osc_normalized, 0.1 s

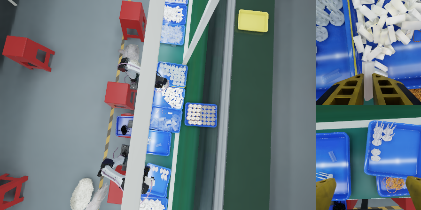R 277 -447 305, 49 -1 -87, -2 -100 0, 94. L 300 339 139, 37 -5 -93, -11 -99 1, 9. Camera 303 -4 1453, -1 11 -99, 99 12 0

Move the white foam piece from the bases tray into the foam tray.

[0.000, 0.000, 0.000, 0.000, 0.000, 0.000, -1.00, -0.042, -0.128, -0.073, 0.002, 0.039, 0.007, 0.83]
